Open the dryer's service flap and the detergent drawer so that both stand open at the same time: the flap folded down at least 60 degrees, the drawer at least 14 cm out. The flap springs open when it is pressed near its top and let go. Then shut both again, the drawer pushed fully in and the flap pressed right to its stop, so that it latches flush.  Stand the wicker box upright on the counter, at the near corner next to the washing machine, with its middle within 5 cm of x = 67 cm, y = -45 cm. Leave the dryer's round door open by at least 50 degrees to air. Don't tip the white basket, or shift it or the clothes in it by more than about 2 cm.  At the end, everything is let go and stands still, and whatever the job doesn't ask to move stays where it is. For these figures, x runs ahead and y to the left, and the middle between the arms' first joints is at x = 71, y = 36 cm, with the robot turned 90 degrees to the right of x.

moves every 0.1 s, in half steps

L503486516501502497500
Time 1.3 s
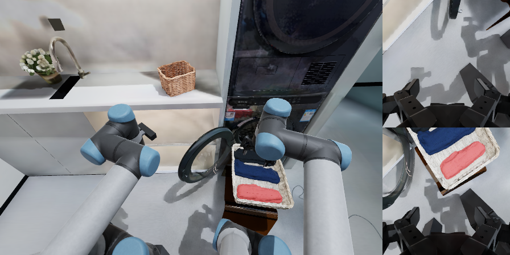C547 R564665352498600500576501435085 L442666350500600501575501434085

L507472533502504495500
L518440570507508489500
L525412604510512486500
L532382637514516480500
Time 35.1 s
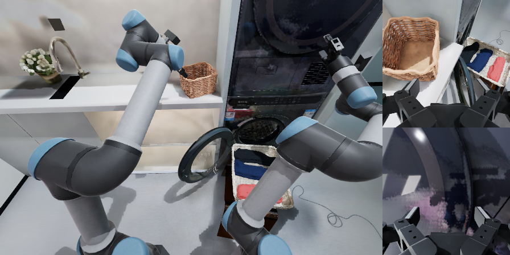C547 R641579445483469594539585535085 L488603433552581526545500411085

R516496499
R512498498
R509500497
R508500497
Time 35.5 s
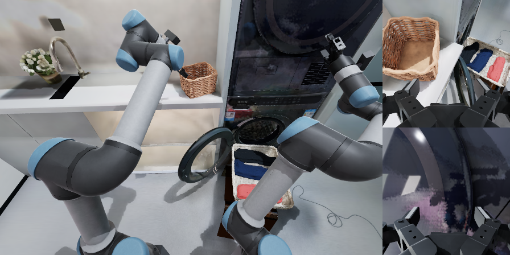C547 R642578445483469593539585536085 L488603433552581526545500411085

R506500498
hold
hold
hold
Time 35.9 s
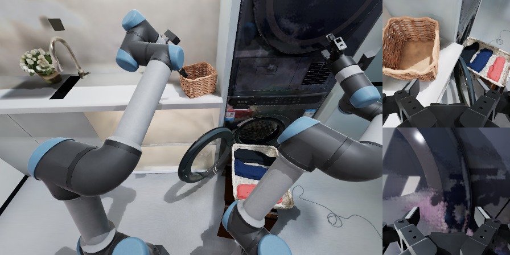C547 R643579444484469594539585535085 L488603433552581526545500411085

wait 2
R497500510
R494500519
R494500525
R491498529
R491494524
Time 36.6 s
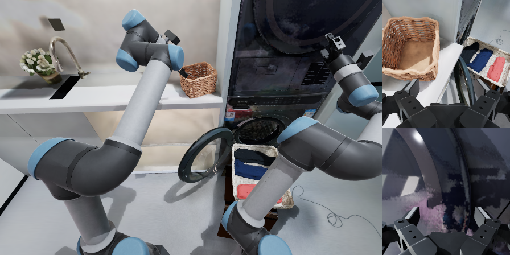C547 R642578447484469594539585535085 L488603433552581526545500411085

R489490517
R489488510
R489486506
R491488503
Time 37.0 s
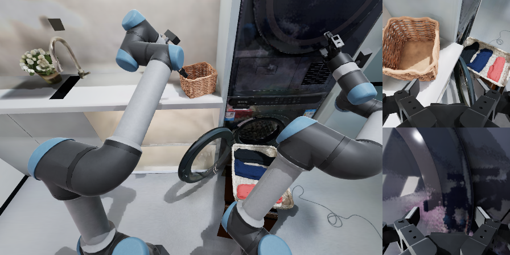C547 R642578448484469594539585535085 L488603433552581526545500411085

R492490503
R492490501
R492492501
R494492500
R494492500
R494494500
R494494500
R494494496500502500500
R493494492
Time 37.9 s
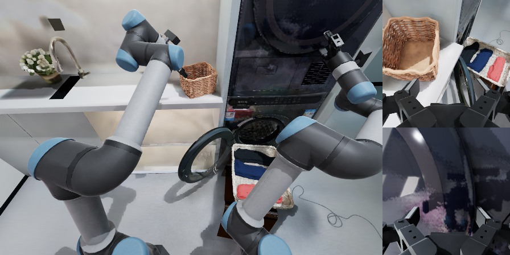C547 R641577449484469594539585535085 L488603433552581526545500411085

R492494477500508500500
R492494465500512500500
R489494449499516498500
R487494439499518498500
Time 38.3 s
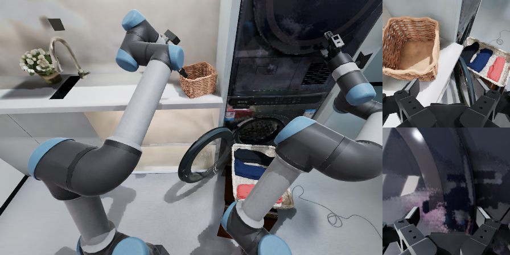C547 R641577446489469595540586533085 L488603433552581526545500411085

R486494435499520498500
R486494435501520497500
R486494446501516497500
R486494454501512497500
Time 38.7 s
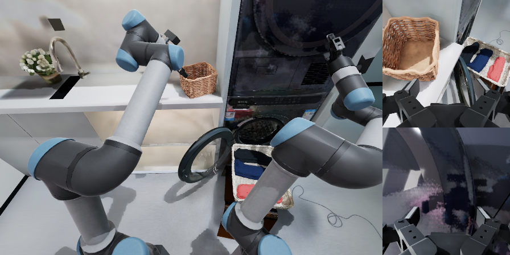C547 R641577439496470595543586529085 L488603433552581526545500411085

R495506468508504497500
R504520480512498498500
R506520500532486495500
R509522520549478494500
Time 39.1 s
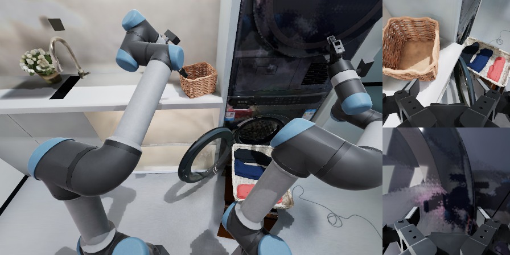C547 R640578436496464593544583534085 L488603433552581526545500411085

R507512525563470491500
R502504525573466490500
R497498516566468490500
R492494507557470493500
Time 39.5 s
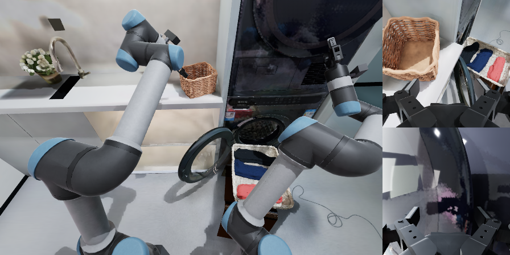C547 R641577439483441579541568561085 L488603433552581526545500411085

R492500482542484494500
R490504459530496496500
R486508429522510497500
R483512407516520497500
